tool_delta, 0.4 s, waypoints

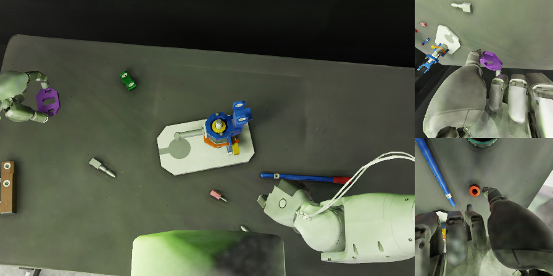R 175 1002 128, 20 97 16, 64 -1 -76, 44, tips -54 -63 201, -52 -117 200, -29 -73 101, -9 -77 96, 10 -85 87. L -368 897 349, 25 97 3, -24 4 97, 61, tips -52 62 199, -52 136 198, -23 80 98, -2 81 92, 15 86 84. Camera 1053, 0 96 28, 100 0 0

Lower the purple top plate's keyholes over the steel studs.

R500500500500500500502t500499500i500500500m500500500r500500500 L355440498499501503457i500500500m500500500
